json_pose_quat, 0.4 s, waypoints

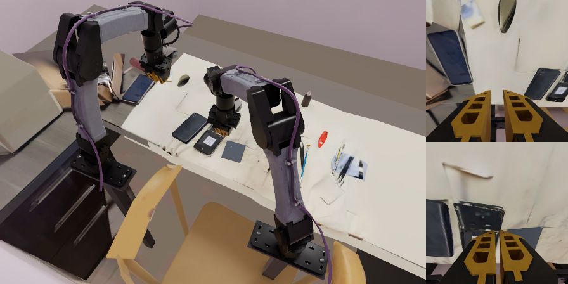R 278 -1 29, -1 0 -100, 0 -100 0, 3. L 337 270 118, 0 0 -100, -1 -100 0, 14. Camera -275 -204 798, 53 23 -82, 40 -92 0
{"right": {"position": [0.278, -0.001, 0.029], "rotation": [0.001, 1.000, 0.002, -0.003], "gripper": 0.003}, "left": {"position": [0.337, 0.270, 0.118], "rotation": [0.002, -1.000, 0.003, 0.000], "gripper": 0.014}}

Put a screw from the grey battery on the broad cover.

{"right": {"position": [0.278, -0.002, 0.025], "rotation": [0.000, 1.000, 0.003, -0.007], "gripper": 0.000}, "left": {"position": [0.336, 0.270, 0.118], "rotation": [0.006, -1.000, 0.001, 0.004], "gripper": 0.013}}
